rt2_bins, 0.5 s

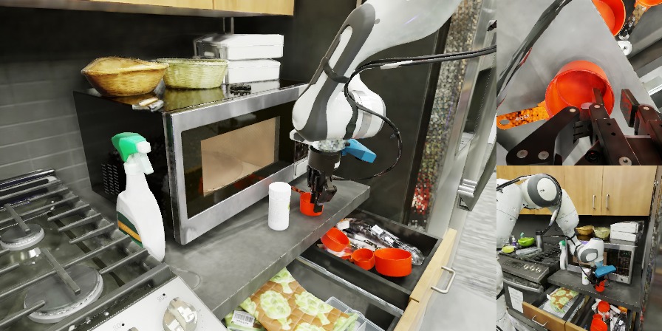R 549 -196 36, 7 -1 -100, -84 54 -6, 24. Camera 147 451 451, 66 -65 -38, -70 -71 1

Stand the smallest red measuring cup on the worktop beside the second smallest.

0 113 123 156 128 128 127 184
